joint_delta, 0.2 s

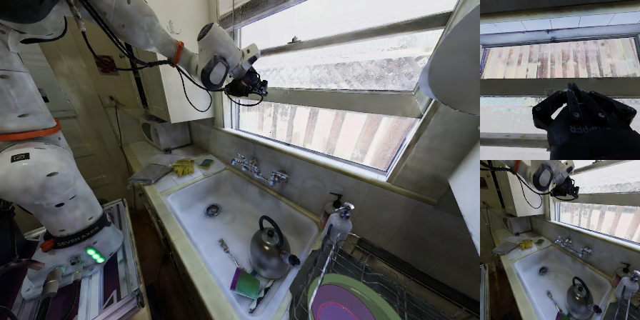R joints 8 1 -10 -115 14 176 -14, 750 -44 524, 85 -1 -52, 3 100 2, 8. Camera 176 -539 556, 57 67 -47, 76 -65 1

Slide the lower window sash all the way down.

R473574482649510444490494
